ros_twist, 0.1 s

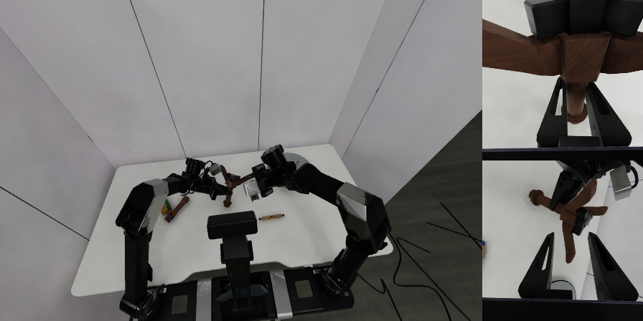R 295 -59 209, 38 66 -65, 72 24 65, 40. L 348 14 85, -3 -88 -47, -90 -18 39, 22. Camera -122 -13 809, 66 -4 -75, -10 -99 -3

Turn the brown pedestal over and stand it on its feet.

right_twist: {linear: {x: -0.061, y: -0.003, z: 0.023}, angular: {x: -0.05, y: -0.68, z: 0.16}}
right_gripper: {position: 0.040}
left_twist: {linear: {x: -0.045, y: 0.082, z: -0.009}, angular: {x: 0.39, y: 0.55, z: 0.19}}
left_gripper: {position: 0.001}
